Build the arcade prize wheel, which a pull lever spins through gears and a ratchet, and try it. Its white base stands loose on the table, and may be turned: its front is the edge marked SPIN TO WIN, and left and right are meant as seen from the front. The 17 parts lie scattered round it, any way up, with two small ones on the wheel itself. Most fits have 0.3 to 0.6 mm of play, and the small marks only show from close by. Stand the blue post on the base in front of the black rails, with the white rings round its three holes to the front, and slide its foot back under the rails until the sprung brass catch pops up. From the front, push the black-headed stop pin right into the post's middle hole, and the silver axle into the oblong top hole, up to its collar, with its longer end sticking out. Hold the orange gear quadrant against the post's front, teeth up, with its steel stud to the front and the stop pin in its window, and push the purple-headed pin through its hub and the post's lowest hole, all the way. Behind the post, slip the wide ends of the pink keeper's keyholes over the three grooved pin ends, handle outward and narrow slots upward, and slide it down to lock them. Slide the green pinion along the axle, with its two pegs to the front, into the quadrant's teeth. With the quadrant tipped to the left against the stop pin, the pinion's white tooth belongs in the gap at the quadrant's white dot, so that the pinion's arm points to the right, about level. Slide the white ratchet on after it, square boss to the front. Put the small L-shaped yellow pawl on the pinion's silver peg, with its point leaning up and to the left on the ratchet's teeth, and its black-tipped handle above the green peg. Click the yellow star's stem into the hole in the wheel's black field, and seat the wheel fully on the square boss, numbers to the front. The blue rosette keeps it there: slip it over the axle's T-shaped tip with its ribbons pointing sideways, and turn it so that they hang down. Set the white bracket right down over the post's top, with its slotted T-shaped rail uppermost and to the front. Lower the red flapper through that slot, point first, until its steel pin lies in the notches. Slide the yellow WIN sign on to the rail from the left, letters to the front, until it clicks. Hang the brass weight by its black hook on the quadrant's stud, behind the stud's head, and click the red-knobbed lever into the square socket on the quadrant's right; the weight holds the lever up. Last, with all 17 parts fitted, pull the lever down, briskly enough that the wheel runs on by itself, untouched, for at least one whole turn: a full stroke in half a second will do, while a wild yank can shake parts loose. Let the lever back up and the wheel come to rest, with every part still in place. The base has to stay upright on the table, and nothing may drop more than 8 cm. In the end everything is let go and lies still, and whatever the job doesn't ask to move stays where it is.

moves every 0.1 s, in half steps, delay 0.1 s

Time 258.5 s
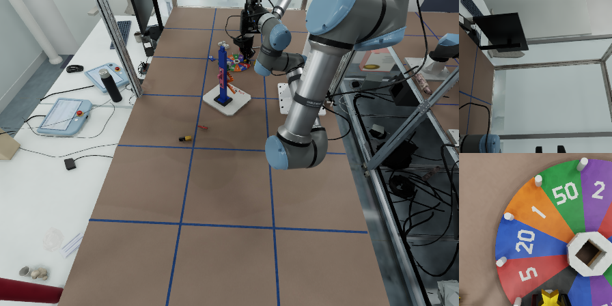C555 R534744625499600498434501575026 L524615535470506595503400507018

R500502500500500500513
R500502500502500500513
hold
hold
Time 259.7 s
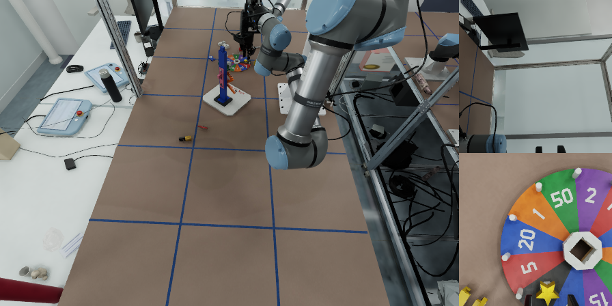C555 R534738625499600499434500575039 L524615535470506595503400507018

R500474504
R500486504
R500492504
R498496502
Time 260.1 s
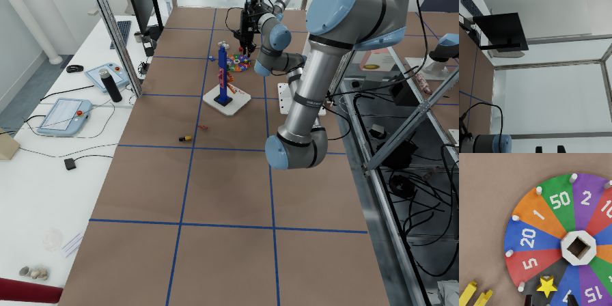C555 R534734625499600498434501575039 L524615535470506595503400507018

hold
hold
hold
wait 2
R490502499502512496526
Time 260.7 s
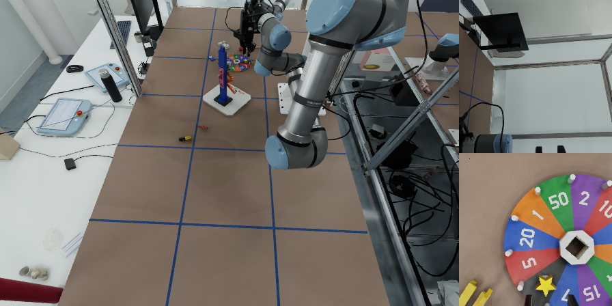C555 R534733625499600498434501575039 L524615535470506595503400507018

R478502498505524491526
R451504497508548481526
R431504493513570472526
R417504493515584468516
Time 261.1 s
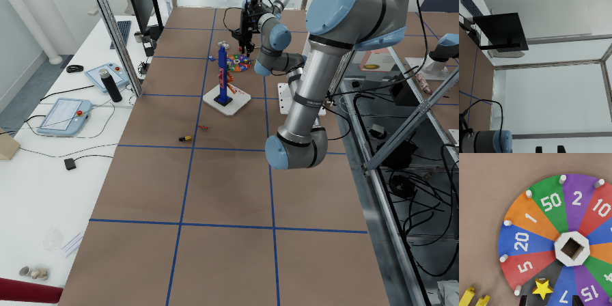C555 R532734625502600500441502581057 L524615535470506595503400507018

R409504492517592466500
R415502491515586468500
R423502490513578470500
R439500492510562477500
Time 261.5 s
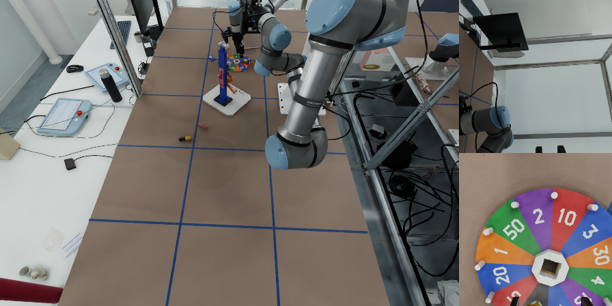C555 R522734624516599503473502596065 L524615535470506595503400507018

R453500493506548481500
R469500495505532487500
R481500496503520494500
R490500497502510496500
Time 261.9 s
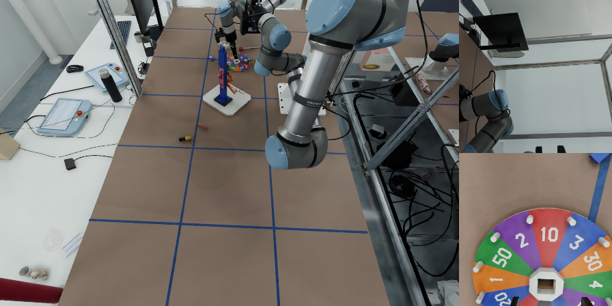C555 R516734624525597501494500600065 L524615535470506595503400507018

R496500498
hold
hold
hold
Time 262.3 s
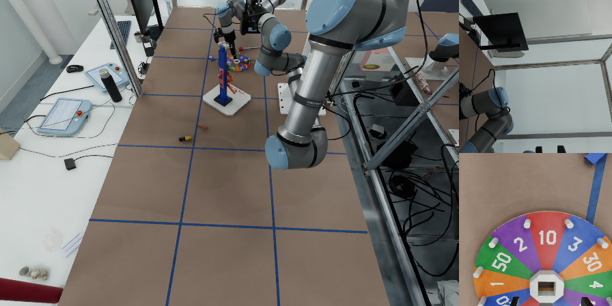C555 R515734624526596501498500600065 L524615535470506595503400507018

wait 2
R504514500
R508526499
R510536499
R514544499
R514544501
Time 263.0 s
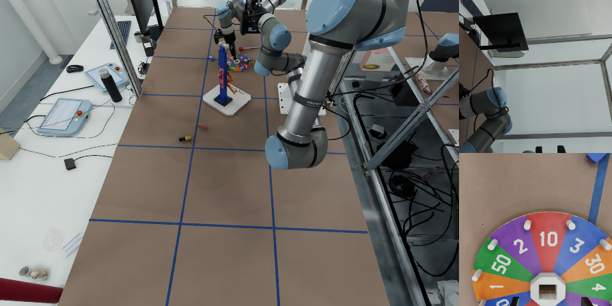C555 R515737623526596501498500600065 L524615535470506595503400507018

R514544501
R514540501
R512536501
R510530501
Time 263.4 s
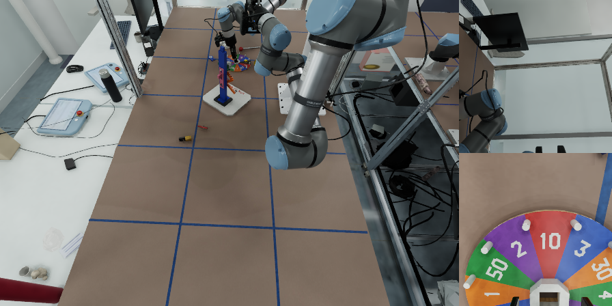C555 R516741623526596501498500600065 L524615535470506595503400507018

R510526501
R508520501
R506514501
R504508502502500500460
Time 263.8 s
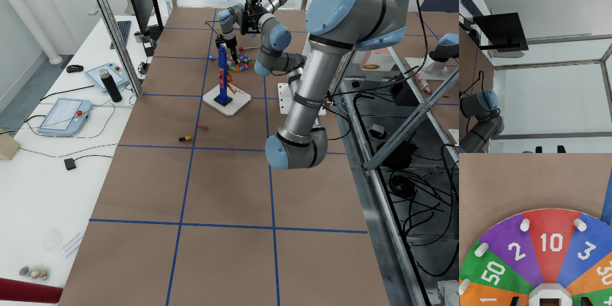C555 R517744623526596501498500600065 L524615535470506595503400507018

R504504502502500500460
R502504502502500500460
R502502500
R502502500500500500460
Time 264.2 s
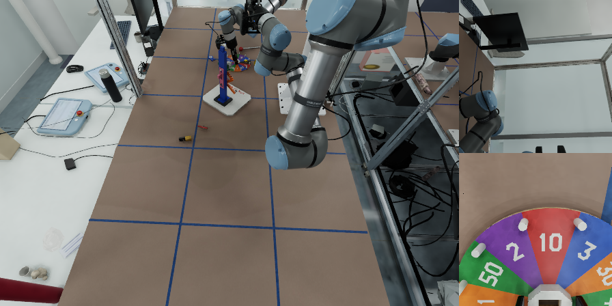C555 R518745624526596501498499600050 L524615535470506595503400507018

R500500500500500500460
R500500500500500500460
R500482500500500500460
R500462500
